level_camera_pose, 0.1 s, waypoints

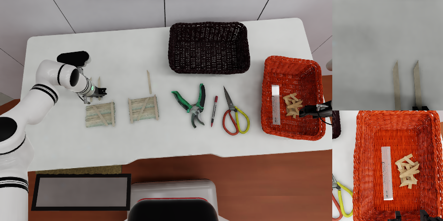R 433 693 189, 1 100 9, 99 0 -10, 35. L -283 841 313, -2 98 20, 99 0 12, 8. Camera 853, -2 96 28, 100 2 0
R608673297501600509599500490035 L429710328498598520599500512008

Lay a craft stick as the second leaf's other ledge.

R608673297501600509600500490034 L429705329498598521599500511005
